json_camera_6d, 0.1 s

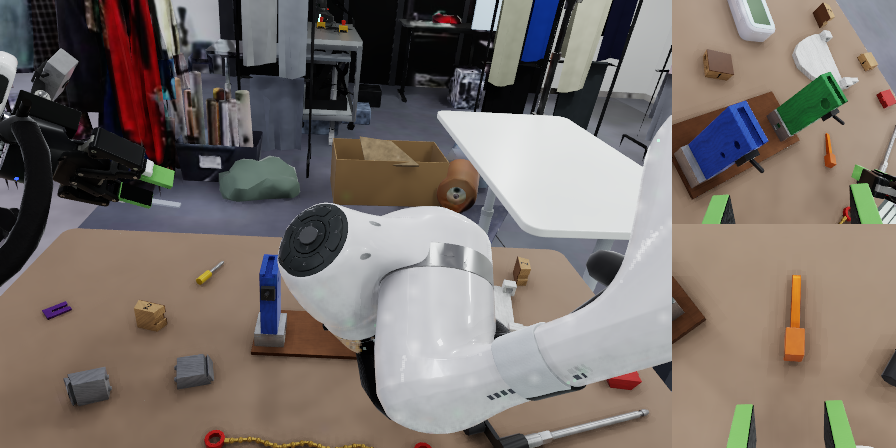R 101 190 655, 35 52 78, 80 28 -54, 38. L -232 -45 607, 75 26 61, 66 -34 -67, 60. Camera 593, 6 -87 -49
{"right": {"position": [0.101, 0.190, 0.655], "rotation": [0.493, -0.811, 0.314, 0.796, 0.276, -0.538], "gripper": 0.038}, "left": {"position": [-0.232, -0.045, 0.607], "rotation": [-0.030, -0.906, 0.422, 0.658, -0.335, -0.674], "gripper": 0.060}}

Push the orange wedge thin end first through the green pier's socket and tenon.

{"right": {"position": [0.102, 0.197, 0.656], "rotation": [0.532, -0.798, 0.283, 0.773, 0.321, -0.547], "gripper": 0.038}, "left": {"position": [-0.232, -0.045, 0.607], "rotation": [-0.031, -0.906, 0.422, 0.658, -0.336, -0.674], "gripper": 0.060}}
